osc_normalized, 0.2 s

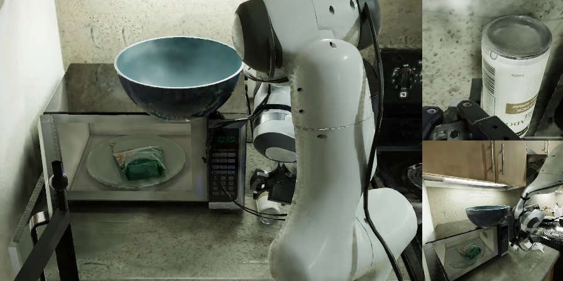R 503 28 57, 44 26 -86, 1 96 29, 69. Camera -675 237 928, 86 -5 -51, -5 -100 0

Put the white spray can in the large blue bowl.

[0.042, 0.011, -0.049, 0.000, 0.000, 0.000, -0.55]
